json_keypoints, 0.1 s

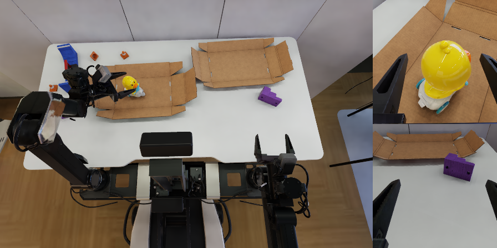R 121 -332 132, 100 -2 -3, -2 -100 0, 96. L 365 191 100, 50 -80 -33, -85 -52 -1, 82. Camera -48 -36 820, 31 0 -95, -1 -100 0
{"right": {"points": [1.4, -329.7, 136.5, 122.4, -273.9, 132.4, 120.2, -390.1, 132.3]}, "left": {"points": [305.4, 287.4, 139.8, 321.7, 164.3, 100.0, 408.4, 217.7, 100.6]}}

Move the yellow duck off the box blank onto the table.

{"left": {"points": [305.9, 285.1, 137.2, 339.6, 172.7, 97.3, 392.3, 205.8, 97.2]}}
